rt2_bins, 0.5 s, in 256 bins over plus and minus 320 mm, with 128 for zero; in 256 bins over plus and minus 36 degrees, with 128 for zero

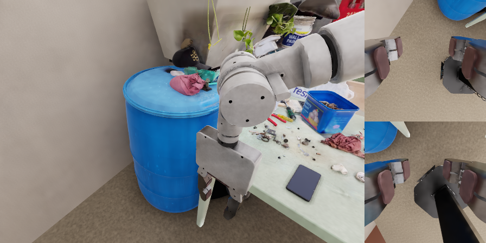R 373 -113 35, 4 -3 -100, -71 -71 0, 76. L 267 511 272, 30 -2 -96, 0 -100 2, 102. Base. Camera 56 -1 578, 83 0 -56, 0 -100 0

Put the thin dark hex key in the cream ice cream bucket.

0 137 123 128 116 116 129 65 128 128 128 128 128 128 0 128 128 128
